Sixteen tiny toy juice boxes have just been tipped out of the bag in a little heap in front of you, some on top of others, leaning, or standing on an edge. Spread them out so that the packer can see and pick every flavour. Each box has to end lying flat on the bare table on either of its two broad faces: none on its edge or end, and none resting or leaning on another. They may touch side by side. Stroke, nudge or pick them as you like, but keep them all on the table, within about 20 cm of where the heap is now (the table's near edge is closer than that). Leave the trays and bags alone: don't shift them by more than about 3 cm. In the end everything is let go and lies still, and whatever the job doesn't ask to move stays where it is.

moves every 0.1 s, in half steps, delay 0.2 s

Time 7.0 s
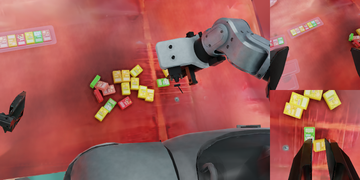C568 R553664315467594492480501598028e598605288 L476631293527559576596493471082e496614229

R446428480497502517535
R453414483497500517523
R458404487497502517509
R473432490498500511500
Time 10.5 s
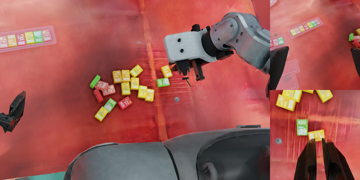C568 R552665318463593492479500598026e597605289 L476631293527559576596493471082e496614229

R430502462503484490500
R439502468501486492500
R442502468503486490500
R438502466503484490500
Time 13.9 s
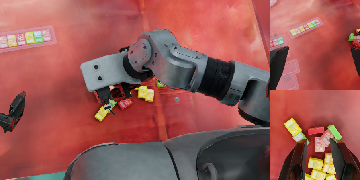C568 R521665304465593491474500597029e574609287 L476631293527559576596493472082e496614229

R501500514495542521500
R502502516495542521500
R504502515495542521500
R504500515495542521500
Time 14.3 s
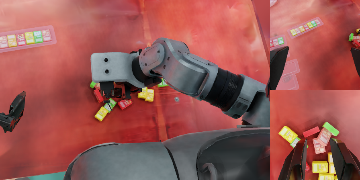C568 R522667306452588499502502600029e578613281 L476631293527559576596493472082e496614229

R504500515495542521500
R501506512498526514500
R498512507499512508500
R494516502
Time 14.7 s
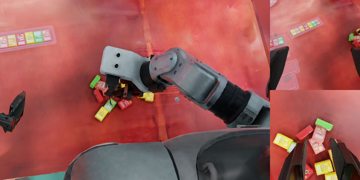C568 R523668308446584507521505598029e579616277 L476631293527559576596493472082e496614229

R498522497
R496514495500500503491
R496508495500500503491
R498504494498502501484
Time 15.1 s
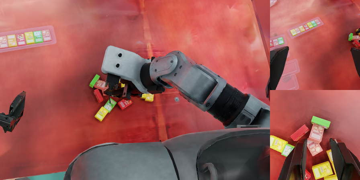C568 R522670308445583508522505598027e579616276 L476631293527559576596493472082e496614229

R499504496497502500488
R503482500503502498493
R505458504509502496494
R516464528509500498493
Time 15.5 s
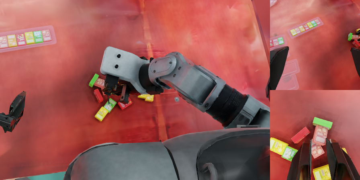C568 R522670308445583509522505597017e579616277 L476631293527559576596493472082e496614229

R525486551
R522502543
R522508546495500504490
R526510555495500504490
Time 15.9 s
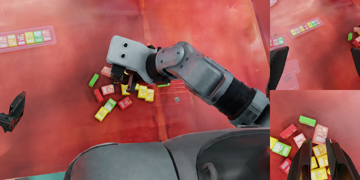C568 R526666316446583513523500597017e581614280 L476631293527559576596493472082e496614229

R523508545
R515516524
R506522511501500502490
R504518509503500500514
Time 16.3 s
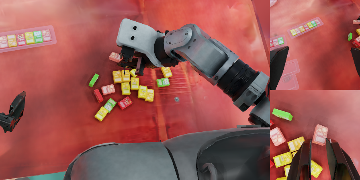C568 R529669322446583511523502597017e581612284 L476631293527559576596493472082e496614229

R499508506504500502511
R498482504502500503511
R497462502
R486466488500488497473
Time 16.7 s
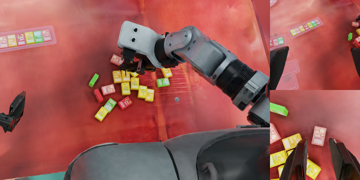C568 R530670322446583512523501597028e580612284 L476631293527559576596493472082e496614229

R481484471501476492471
R477502459500466487484
R472504456502462489500
R471504457502462489500
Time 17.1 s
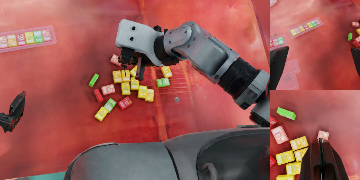C568 R527667318448585505510500600000e580612285 L476631293527559576596493472082e496614229

R475508456500464487500
R475506456500464487500
R476506458500464487500
R487516472500476493500
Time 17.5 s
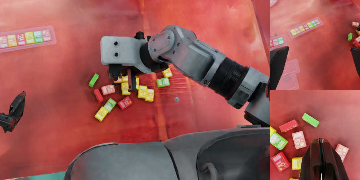C568 R522667311454588495489500599000e576610286 L476631293527559576596493472082e496614229

R495524486499488496500
R496520501
R488508507
R481498514
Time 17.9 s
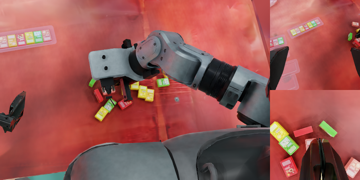C568 R521670308457590490481502598000e573609286 L476631293527559576596493472082e496614229

R477492517
R473490517
R473490517
R478480511498490501500
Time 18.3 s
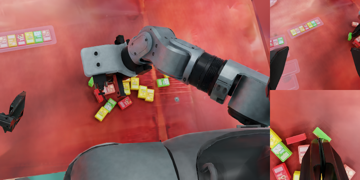C568 R517669311457590491480500598000e567606288 L476631293527559576596493472082e496614229

R485468504498478501500
R509480481498474501500
R532500466500478500500
R545512457501478502500
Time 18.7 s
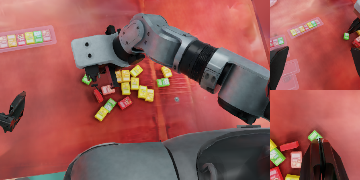C568 R513665311457589486472501596000e565604289 L476631293527559576596493472082e496614229

R545510457503480500500
R523512471502484503500
R506516485503492500500
R491512494
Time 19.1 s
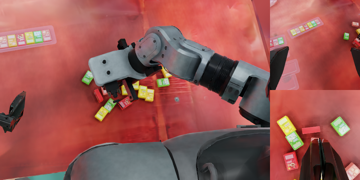C568 R523669305459590482463502593000e574609288 L476631293527559576596493472082e496614229

R488508494
R480498490
R476494488
R473490487
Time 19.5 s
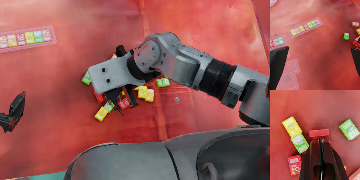C568 R520670302459589481461502592000e573609286 L476631293527559576596493472082e496614229

R470488487
R477476489
R482464493
R519462509501500502540
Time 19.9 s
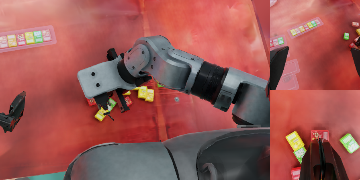C568 R516668300460590482462502592000e572609286 L476631293527559576596493472082e496614229

R550468520500502503540
R550478520500502503540
R544466519499504506540
R548456522499506506539
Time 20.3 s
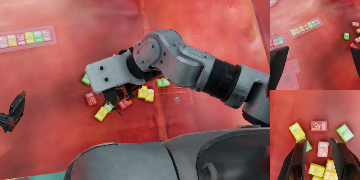C568 R523664303460590483463501593044e578609287 L476631293527559576596493472082e496614229

R559444526499508506524
R552436524498506507508
R541428519499506508500
R539426519498508507500
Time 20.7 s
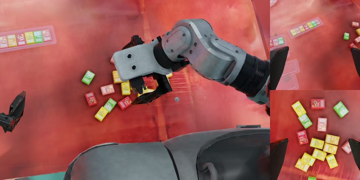C568 R532656307458589484465501594081e588608289 L476631293527559576596493472082e496614229

R521446512499506506500
R508470507499504506500
R502488506
R499492506
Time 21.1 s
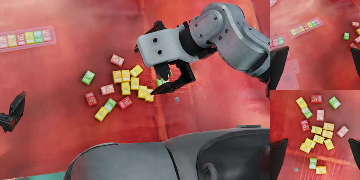C568 R537648308455588484468501595081e594606290 L476631293527559576596493472082e496614229

R501494504
R501496504
R501496504
hold
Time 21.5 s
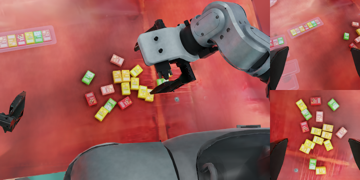C568 R537647309455588485468500595081e594606290 L476631293527559576596493472082e496614229

hold
hold
hold
hold
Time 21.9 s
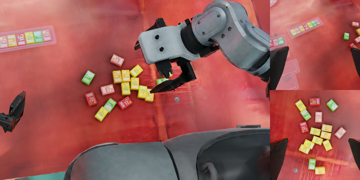C568 R537647309454587485469500595081e594606290 L476631293527559576596493472082e496614229

hold
hold
hold
hold
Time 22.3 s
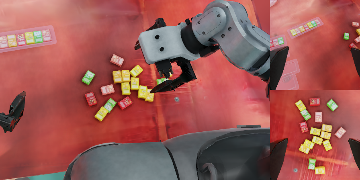C568 R537647309454587485469500595081e594606290 L476631293527559576596493472082e496614229

hold
hold
hold
hold
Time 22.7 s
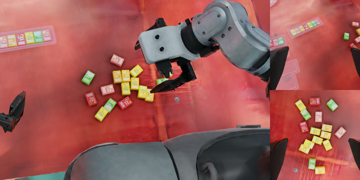C568 R537647309454588485469500595081e594606290 L476631293527559576596493472082e496614229

hold
hold
hold
hold
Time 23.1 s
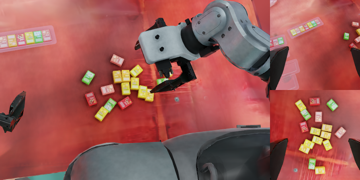C568 R537647309454588485469500595081e594606290 L476631293527559576596493472082e496614229

done
